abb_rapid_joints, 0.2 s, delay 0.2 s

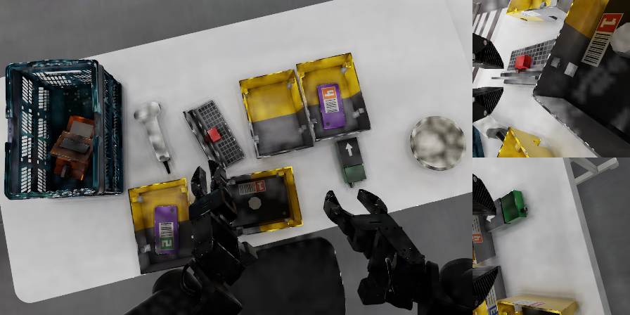R joints -74 -51 144 -123 77 44 59, 323 -215 99, 55 -5 -83, 21 97 9, 61. L joints -41 35 -89 -99 -90 23 -60, 459 79 101, 70 -1 -71, -25 93 -26, 23. Camera 384 24 853, 11 -2 -99, -25 -97 -1
T_ROB_R: MoveAbsJ [-74.3,-50.7,143.5,-123.5,77.2,43.7,58.7], vmax, fine, tool0;
T_ROB_R: g_MoveTo 61.4;
T_ROB_L: MoveAbsJ [-40.5,35.3,-89.2,-98.5,-89.6,22.7,-60.5], vmax, fine, tool0;
T_ROB_L: g_MoveTo 22.9;

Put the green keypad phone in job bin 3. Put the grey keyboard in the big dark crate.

T_ROB_R: MoveAbsJ [-70.0,-53.6,148.3,-117.7,91.4,46.4,58.8], vmax, fine, tool0;
T_ROB_R: g_MoveTo 68.4;
T_ROB_L: MoveAbsJ [-40.6,35.3,-89.3,-98.4,-89.6,22.7,-60.5], vmax, fine, tool0;
T_ROB_L: g_MoveTo 21.8;
